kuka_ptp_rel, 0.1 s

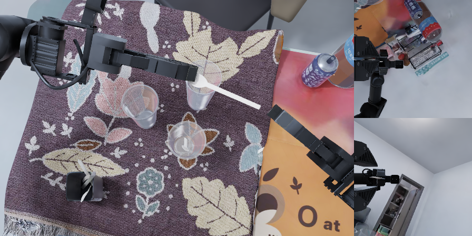R joints -53 -85 88 -116 -132 2 62, 403 -157 306, 35 86 37, 50 17 -85, 37. L joints 126 131 146 -95 131 67 2, 437 25 356, 2 -98 -22, -50 -20 84, 4. Camera 206 3 923, 24 5 -97, 19 -98 0

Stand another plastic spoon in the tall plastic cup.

R: GRIP(36.9)
L: PTP_REL {A1 0.00, A2 0.00, A3 0.00, A4 -0.05, A5 -0.03, A6 0.00, A7 -0.02}
L: GRIP(0.0)
